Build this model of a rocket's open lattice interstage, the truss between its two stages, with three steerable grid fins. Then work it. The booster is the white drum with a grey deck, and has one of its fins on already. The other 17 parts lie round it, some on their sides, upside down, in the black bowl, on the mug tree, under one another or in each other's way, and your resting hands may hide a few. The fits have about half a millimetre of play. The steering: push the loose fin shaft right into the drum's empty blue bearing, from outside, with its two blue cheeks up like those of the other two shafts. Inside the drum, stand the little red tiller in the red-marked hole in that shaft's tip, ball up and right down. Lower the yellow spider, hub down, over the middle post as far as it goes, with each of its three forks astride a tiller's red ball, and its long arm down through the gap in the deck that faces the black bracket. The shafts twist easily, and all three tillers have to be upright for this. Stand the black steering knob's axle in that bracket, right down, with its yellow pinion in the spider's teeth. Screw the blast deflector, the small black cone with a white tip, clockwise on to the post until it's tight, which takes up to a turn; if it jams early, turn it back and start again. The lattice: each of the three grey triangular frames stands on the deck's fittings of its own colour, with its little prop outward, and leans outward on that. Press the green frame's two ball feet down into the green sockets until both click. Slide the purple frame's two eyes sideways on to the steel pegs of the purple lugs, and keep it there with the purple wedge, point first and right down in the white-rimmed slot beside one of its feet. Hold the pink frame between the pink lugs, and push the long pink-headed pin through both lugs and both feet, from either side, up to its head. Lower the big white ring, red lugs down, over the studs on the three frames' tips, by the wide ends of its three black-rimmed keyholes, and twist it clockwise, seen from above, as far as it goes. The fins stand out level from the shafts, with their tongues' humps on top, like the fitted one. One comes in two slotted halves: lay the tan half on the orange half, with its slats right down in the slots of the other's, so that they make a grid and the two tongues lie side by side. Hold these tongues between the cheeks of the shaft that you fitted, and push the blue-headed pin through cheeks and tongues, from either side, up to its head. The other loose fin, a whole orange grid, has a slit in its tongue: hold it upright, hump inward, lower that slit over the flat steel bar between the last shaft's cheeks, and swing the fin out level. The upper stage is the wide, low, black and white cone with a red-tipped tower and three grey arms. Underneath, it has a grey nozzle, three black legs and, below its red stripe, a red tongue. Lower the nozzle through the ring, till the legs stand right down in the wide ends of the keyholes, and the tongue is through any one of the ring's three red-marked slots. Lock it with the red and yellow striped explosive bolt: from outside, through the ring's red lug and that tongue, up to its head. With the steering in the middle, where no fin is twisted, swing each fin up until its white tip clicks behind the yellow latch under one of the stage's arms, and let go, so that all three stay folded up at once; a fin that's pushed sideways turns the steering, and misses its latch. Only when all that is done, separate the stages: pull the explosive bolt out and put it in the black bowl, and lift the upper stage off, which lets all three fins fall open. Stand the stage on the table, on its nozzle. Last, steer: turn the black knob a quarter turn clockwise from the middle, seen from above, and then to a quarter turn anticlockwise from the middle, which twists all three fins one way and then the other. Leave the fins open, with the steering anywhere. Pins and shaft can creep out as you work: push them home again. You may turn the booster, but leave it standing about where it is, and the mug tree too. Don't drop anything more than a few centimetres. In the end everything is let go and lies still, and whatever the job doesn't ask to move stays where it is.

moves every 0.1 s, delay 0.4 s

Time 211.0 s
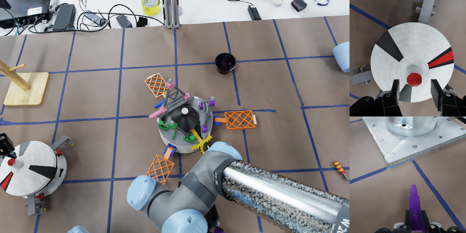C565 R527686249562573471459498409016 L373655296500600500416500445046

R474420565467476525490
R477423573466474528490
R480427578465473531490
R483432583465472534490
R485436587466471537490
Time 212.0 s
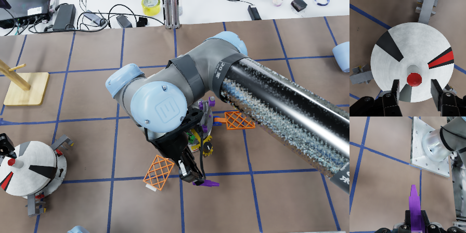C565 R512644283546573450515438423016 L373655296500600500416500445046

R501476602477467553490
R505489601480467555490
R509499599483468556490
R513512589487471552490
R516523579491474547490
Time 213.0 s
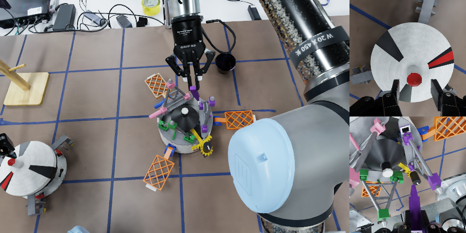C565 R511631341510572431598479493016 L373655296500600500416500445046

R511535503500498503490
R506530501
R503527500
R501519500
R500512500
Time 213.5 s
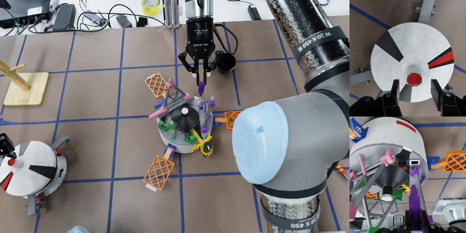C565 R516642350504571429600499504016 L373655296500600500416500445046

R500505500
hold
hold
hold
R500498499
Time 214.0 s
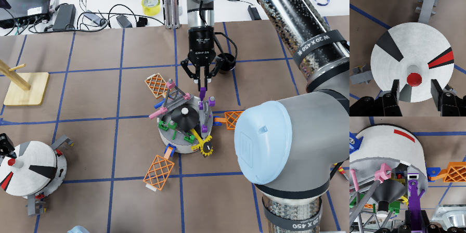C565 R518651351504571429600500505016 L373655296500600500416500445046

hold
hold
hold
hold
hold
hold
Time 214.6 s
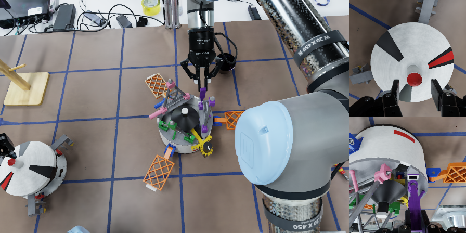C565 R518651351504571430600500505016 L373655296500600500416500445046

R500503500
R500506500
R500509500
R500512500
R500512499
R500512499
R500510499
R500508500
R500507500
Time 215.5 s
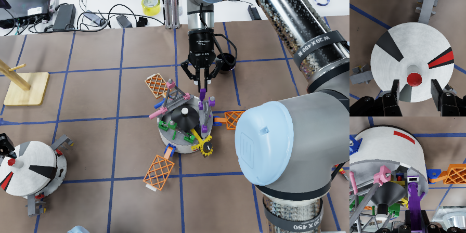C565 R518653350504571430600500505016 L373655296500600500416500445046

R500506500
R500506500
R500506500
R500506500
R500505500
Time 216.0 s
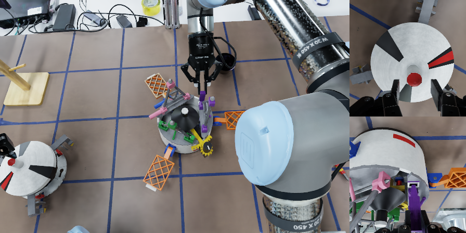C565 R518656350504571430600500505016 L373655296500600500416500445046

R500504500
R500503500
R500502500
hold
hold
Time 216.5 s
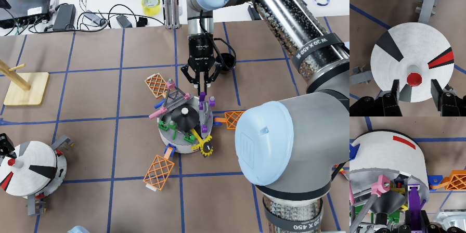C565 R518657350504571430600500505016 L373655296500600500416500445046

hold
R500505500
R500509500499500500490
R500511500
R500511500
R500509500
R500507500
R500505500
R500503500
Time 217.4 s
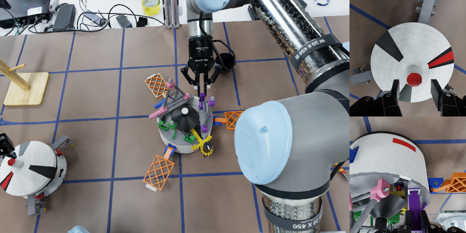C565 R518659350504571429600500505016 L373655296500600500416500445046

hold
hold
R500501500500500500514
R500501500500500500510
R500501500500500500510
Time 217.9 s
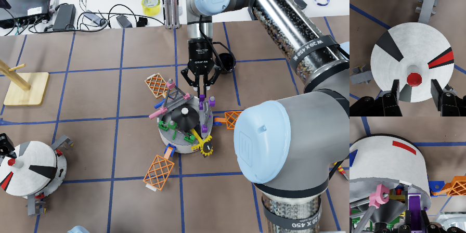C565 R518661350504571429600500505016 L373655296500600500416500445046

R500501500500500500510
hold
hold
hold
hold
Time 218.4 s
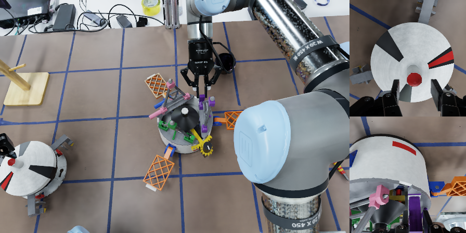C565 R518662350504571429600500505022 L373655296500600500416500445046

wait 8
L500506500
L500512500
L500519500
L500525500
L500529500
L500531500
L500527500
L500523500
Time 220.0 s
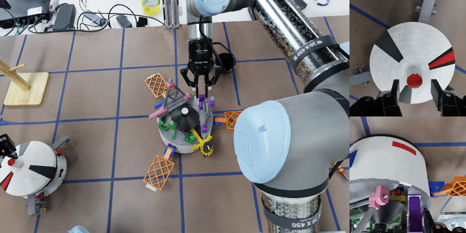C565 R518662350504570429600500505026 L373657297499600500416500445046

L500516500
L500510500
L500506500500500500460
L500503500500500500460
L501502500500500500460
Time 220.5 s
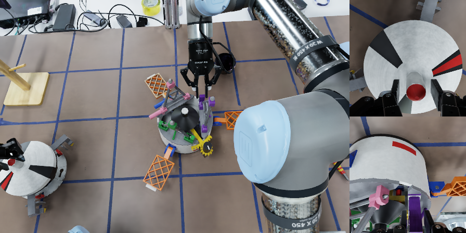C565 R518662350504570429600500505026 L373665297499600500416499445046

hold
L501500500500500500467
L500500499500500500475
L500500499500500500475
L500500499500500500475
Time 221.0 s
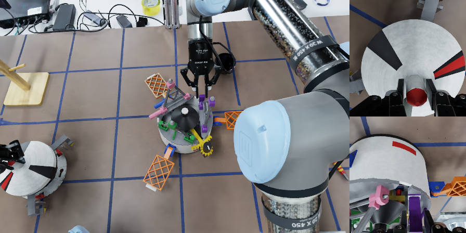C565 R518662350504570429600500505026 L373667297499600500416499445029

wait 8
R500495506 L500493499
R500489511 L500486499
R500481520 L500475499
R500475527 L499464501
R501470530 L499456502
R501468530 L500451502
R502468518 L504448509
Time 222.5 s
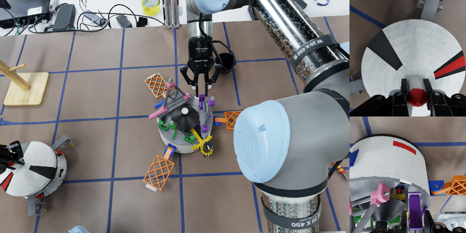C565 R518660351504571429600500505026 L373667296500600500416500445025

R503468505 L508446515
R498467483500500502508 L517449531
R492465464500500504508 L524453545
R477461447500500514513 L533462562
R463459435500499523513 L541471575
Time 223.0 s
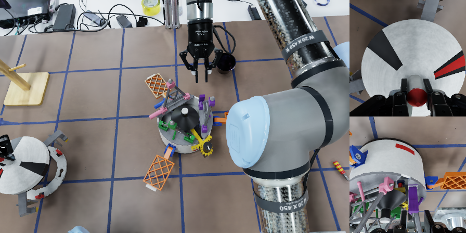C565 R517651359504571429600500505026 L373655297500600500416500445025

R445459430501499535511 L546482584
R432460428501498544510 L550491590
R419462432502498551510 L548502587
R410465437502498555509 L546510583
R403469444502498556506 L540519571
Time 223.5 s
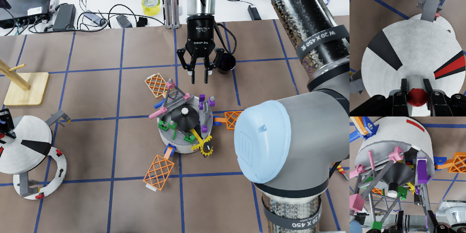C565 R513640349497570429599510505036 L380642312499600500416500445025

R398473450502498556505 L534526560
R395480456502498552500 L525530545
R392485460502499549500 L518532533
R390494465501499541500 L511532522
R389501469501499535500 L507531514
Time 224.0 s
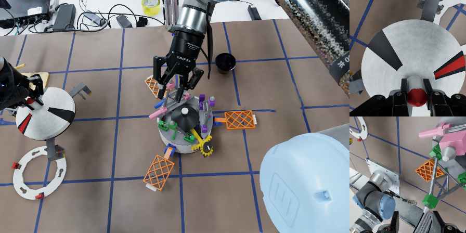C565 R492629330467562429584553507048 L393643335500600500416499445025

R394512473500499524500 L504531508
R399520476500500516500 L502531504
R418521482500500509500 L501530502
R436522486500500505500 L500530501
R458517491 L499527501
